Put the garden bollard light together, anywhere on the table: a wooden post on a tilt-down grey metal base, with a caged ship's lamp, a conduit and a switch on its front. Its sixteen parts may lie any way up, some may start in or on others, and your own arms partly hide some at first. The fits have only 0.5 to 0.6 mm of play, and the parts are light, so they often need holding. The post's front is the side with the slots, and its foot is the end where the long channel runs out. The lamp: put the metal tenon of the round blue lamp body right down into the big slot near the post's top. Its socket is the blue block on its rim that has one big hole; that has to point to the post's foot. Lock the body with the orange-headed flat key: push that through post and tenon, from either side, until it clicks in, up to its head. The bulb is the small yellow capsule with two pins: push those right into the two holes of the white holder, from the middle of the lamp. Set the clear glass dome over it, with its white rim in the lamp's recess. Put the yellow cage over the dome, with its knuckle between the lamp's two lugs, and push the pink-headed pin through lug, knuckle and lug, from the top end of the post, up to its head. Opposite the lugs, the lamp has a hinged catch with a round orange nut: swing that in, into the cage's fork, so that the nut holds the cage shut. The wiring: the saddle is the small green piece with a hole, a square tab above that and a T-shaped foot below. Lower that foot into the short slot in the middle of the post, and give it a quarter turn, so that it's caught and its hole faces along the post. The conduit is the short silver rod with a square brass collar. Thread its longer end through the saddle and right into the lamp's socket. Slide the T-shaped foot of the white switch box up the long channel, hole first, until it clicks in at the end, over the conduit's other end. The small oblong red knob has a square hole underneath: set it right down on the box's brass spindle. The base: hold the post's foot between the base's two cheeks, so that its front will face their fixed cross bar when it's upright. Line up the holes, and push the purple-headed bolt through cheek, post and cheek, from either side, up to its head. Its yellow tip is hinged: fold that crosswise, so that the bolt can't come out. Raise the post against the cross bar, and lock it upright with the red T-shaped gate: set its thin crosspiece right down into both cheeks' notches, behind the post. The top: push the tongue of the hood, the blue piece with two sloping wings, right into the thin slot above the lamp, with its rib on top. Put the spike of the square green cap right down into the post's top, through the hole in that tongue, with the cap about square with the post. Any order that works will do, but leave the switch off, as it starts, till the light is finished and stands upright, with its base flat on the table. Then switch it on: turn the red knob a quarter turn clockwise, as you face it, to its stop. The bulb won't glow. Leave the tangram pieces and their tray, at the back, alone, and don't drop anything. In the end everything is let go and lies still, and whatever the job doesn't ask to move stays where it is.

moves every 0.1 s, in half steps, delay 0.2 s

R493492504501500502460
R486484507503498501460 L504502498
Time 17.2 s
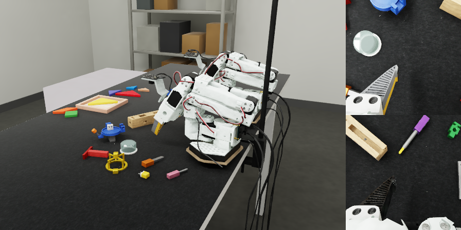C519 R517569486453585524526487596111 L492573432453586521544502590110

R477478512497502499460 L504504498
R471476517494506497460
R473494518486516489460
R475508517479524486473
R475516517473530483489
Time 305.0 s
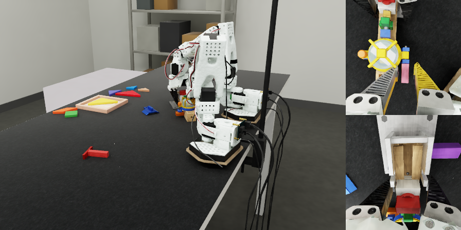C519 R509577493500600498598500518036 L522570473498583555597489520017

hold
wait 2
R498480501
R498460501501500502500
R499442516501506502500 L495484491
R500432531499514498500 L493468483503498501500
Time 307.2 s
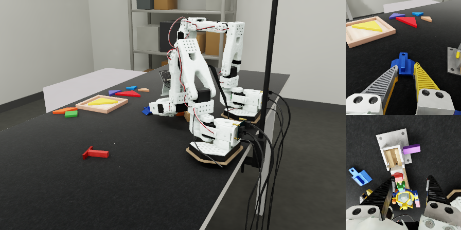C519 R514555500497600500600503500036 L489574481454528585588499548017

L495498503
L493490504505498504500
L495490503505500504500
L495490503505500504500
L495492503
L497494504
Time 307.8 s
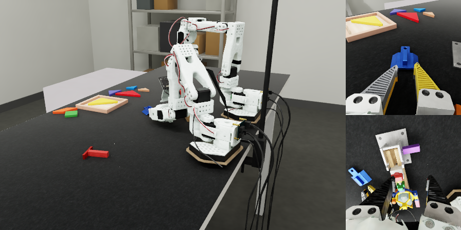C519 R514555500498600500600502500036 L488576481454527584588500548017

L499494503
L498496501
hold
hold
hold
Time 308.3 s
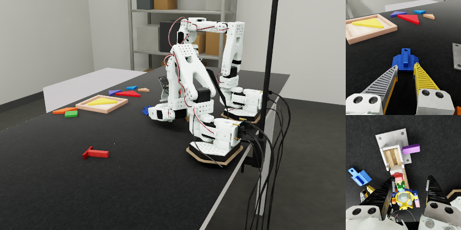C519 R514555500498600500600502500036 L488576481453526585588501548017

L494496510501500497500
L490492521503498494500
L492500520501500493500
L495520512492500493500
L502522512489502492500
L509526513489504492500
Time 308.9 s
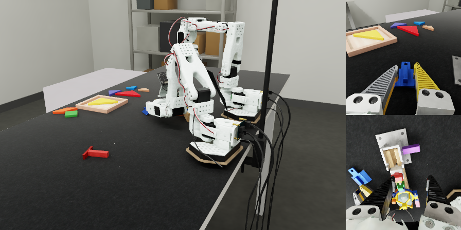C519 R514555500498600500600502500036 L485572486452517586588501548017

L510520511492504493500
L512522505489504492500
L510518502491504491500
L509518500492502493500
L508518498492502493500
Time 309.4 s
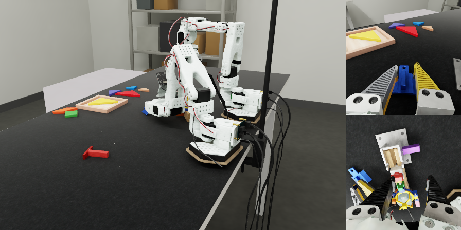C519 R514555500498600500600502500036 L485573488454518587588501547017

L508518498491502491500
L508518498491502491500
L508518498492502493500
L505512497495500496500
L504508498
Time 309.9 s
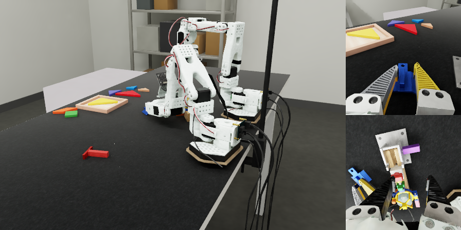C519 R514555500498600500600502500036 L486574488454521586588500547017

hold
L502504499
hold
hold
hold
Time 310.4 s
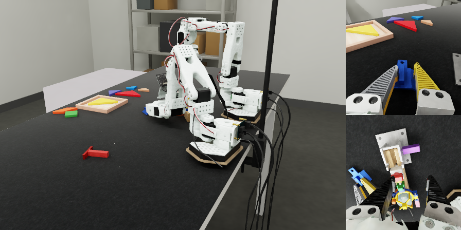C519 R514555500498600500600502500036 L486575488455523586589500547017

hold
L499498503503500501500
L499494503506500503500
L499496503504500503483
L499494503504500503483
L499492503506500503493
L498492501505500502495
L498494501504500503495
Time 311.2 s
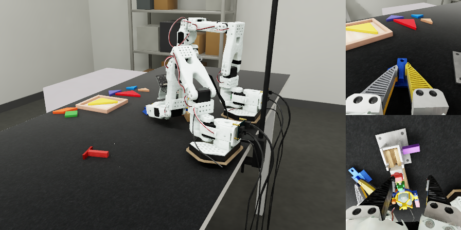C519 R514555500498600500600502500036 L486576488455523586589499546006

L500496500503500501495
L501496502
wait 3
L504482498498500492495
L507466496498498483495
L516444496503494462495
L523438492503490444495
L525428492505486441495
